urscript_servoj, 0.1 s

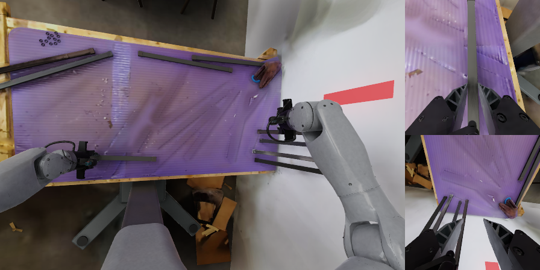R joints -37 -18 10 -83 -19 13 66, 365 -485 318, 3 -27 -96, 100 9 0, 39. L joints 63 -49 9 -59 -13 -7 -19, 192 196 38, -2 -42 -91, -100 4 0, 20. Camera 308 4 967, -1 -28 -96, 3 -96 28
servoj([-0.6418, -0.3077, 0.1744, -1.4465, -0.3362, 0.2184, 1.1514]) # right
rq_move(135) # right
servoj([1.1023, -0.8485, 0.1518, -1.0293, -0.2230, -0.1255, -0.3335]) # left
rq_move(194) # left

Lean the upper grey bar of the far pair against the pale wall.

servoj([-0.5471, -0.3461, 0.1722, -1.6637, -0.1499, 0.1784, 1.2410]) # right
rq_move(134) # right
rq_move(255) # left
